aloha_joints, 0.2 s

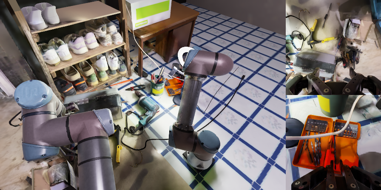R joints 41 -53 83 -113 -78 51, 578 -637 44, 7 22 -97, 99 -17 3, 20. L joints 73 -125 113 -104 -82 -15, 378 320 414, 46 0 -89, 0 100 0, 87. Camera -133 232 961, 58 -37 -72, -54 -84 0
[1.273, -2.186, 1.972, -1.808, -1.430, -0.256, 1.00, 0.721, -0.919, 1.443, -1.969, -1.365, 0.883, 0.23]

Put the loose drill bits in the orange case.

[1.273, -2.186, 1.972, -1.808, -1.430, -0.256, 1.00, 0.728, -0.893, 1.464, -2.015, -1.362, 0.887, 0.23]
